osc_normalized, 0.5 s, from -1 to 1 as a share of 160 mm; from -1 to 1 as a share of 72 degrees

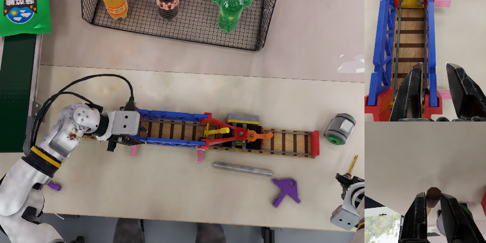R 223 -437 38, 45 -18 -88, 39 92 1, 14. L 302 72 95, -4 -71 -70, -100 5 1, 23. Camera 139 -29 850, 26 1 -97, 3 -100 0

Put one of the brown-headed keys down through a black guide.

[0.076, -0.117, 0.508, -0.015, -0.106, -0.104, 1.00, 0.000, 0.000, 0.000, 0.000, 0.000, 0.000, 0.41]
